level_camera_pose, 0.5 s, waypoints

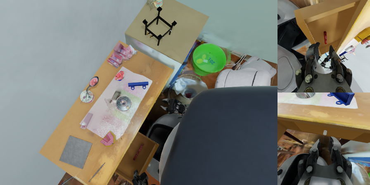R 149 916 152, -87 38 31, 33 0 94, 29. L -2 860 -236, -16 86 48, -73 -43 53, 29. Camera 972, 0 97 24, 100 0 0
R537729288413538531533500594029 L500715191484586548427457553029

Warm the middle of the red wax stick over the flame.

R537729288413538531533500594030 L494727206493600504416491553030
